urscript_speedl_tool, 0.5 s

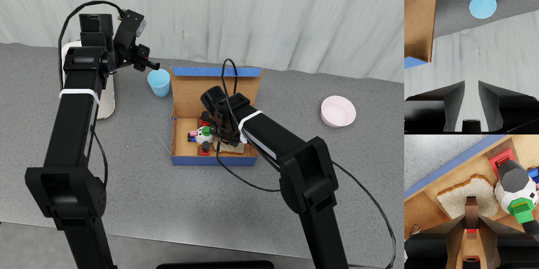R 84 869 369, 8 98 16, -86 -2 51, 17. L -146 642 512, 35 67 65, -88 1 47, 19. Camera 956, 1 92 40, 100 -1 0

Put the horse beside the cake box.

speedl(in_tool([0.001, 0.000, 0.007, 0.00, 0.00, -0.01]), a=5) # right
rq_move(160) # right
speedl(in_tool([0.000, 0.000, 0.000, 0.00, 0.00, 0.00]), a=5) # left
rq_move(193) # left
